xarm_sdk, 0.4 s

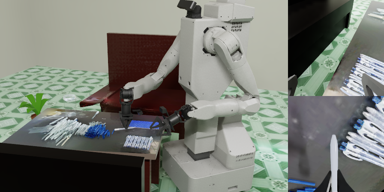R 534 14 57, 7 15 -99, 1 99 15, 8. L 437 258 131, 92 2 -40, 2 -100 -1, 89. Camera 987 1650 880, -31 -89 -34, -94 33 0
right.set_servo_cartesian([534.2, 14.3, 57.3, 171.6, 4.0, 178.9])
right.set_gripper_position(78)
left.set_servo_cartesian([436.9, 257.8, 131.1, -178.9, -66.6, 0.2])
left.set_gripper_position(843)

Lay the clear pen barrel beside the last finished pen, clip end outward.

right.set_servo_cartesian([562.7, 37.6, 67.4, 177.0, 6.4, 198.3])
right.set_gripper_position(0)
left.set_servo_cartesian([436.8, 257.8, 131.0, -178.9, -66.6, 0.2])
